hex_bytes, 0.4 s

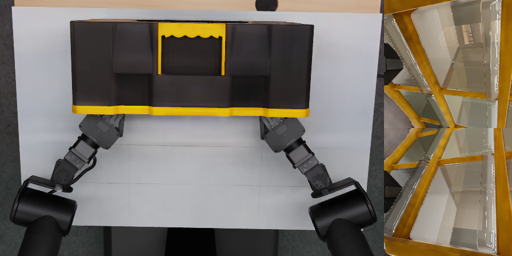R 128 1097 -174, -60 26 76, 79 0 62, 0. L -137 1100 -170, 62 27 73, 76 1 -65, 0. Camera 1173, 0 98 -21, 100 0 0

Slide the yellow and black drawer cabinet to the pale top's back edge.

80A803804800800800FFF7F9803807800800800FFF
